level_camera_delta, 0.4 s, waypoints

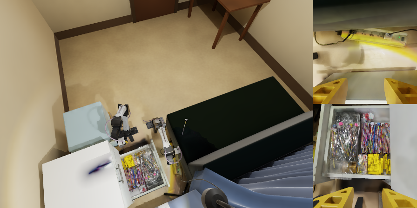R -285 1389 329, 22 82 -53, -93 1 -37, 30. L 147 1572 285, 29 94 18, 30 9 -95, 38. Camera 1914, 0 89 46, 100 0 0

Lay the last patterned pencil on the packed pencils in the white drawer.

R500500500500500500501 L595466642496438498503
